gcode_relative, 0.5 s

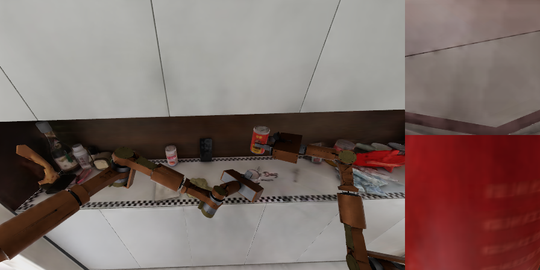R 641 -257 258, 58 80 -14, 81 -59 0, 64. L 569 -218 82, 59 -63 -50, -72 -69 1, 64. Base. Camera 114 3 618, 86 1 -52, 0 -100 -2

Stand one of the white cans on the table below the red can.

T1 G91 G1 X0.0 Y0.0 Z0.0 A0.0 B0.0 C0.0 S58.7
T2 G91 G1 X-5.2 Y0.6 Z3.5 A0.2 B-0.4 C-0.3 S84.0
